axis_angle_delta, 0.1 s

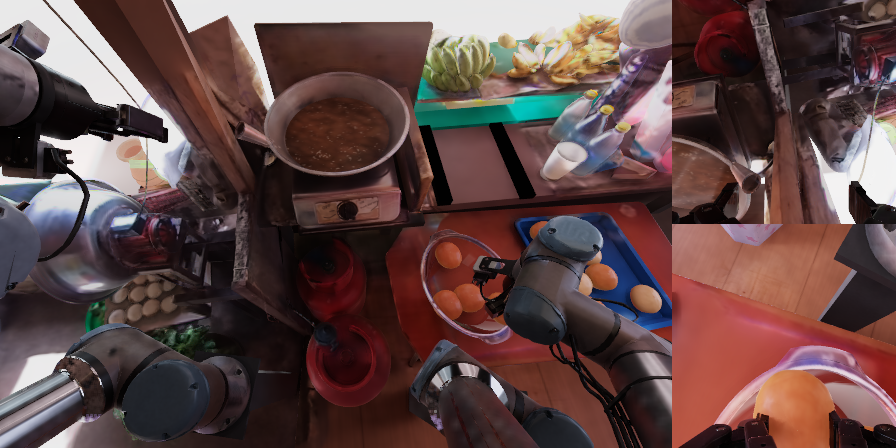R 247 -343 123, -15 -8 -99, -50 87 0, 43. L 374 371 513, 49 1 -87, -1 100 1, 88. Camera 73 2 843, 45 9 -89, 11 -99 -5

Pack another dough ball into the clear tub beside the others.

right position: -0.4 0.5 -0.2; rotation: 0.84 0.55 -0.01 0.2; gripper: 4.3
left gripper: 8.8
